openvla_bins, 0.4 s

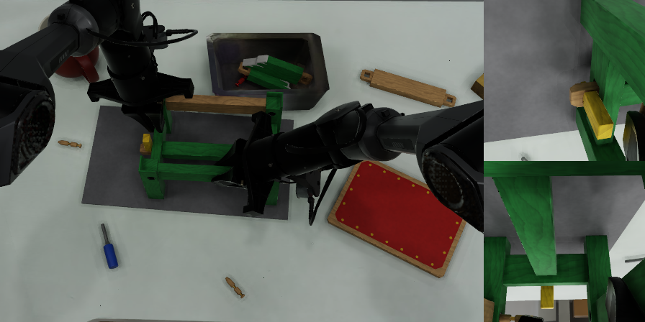R -26 19 939, -68 23 69, -9 92 -39, 14. L -125 -57 960, 17 57 80, 98 -2 -20, 6. Camera 955, 0 -40 -92

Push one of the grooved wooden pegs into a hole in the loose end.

128 128 128 128 128 128 0 128 124 129 127 128 129 0
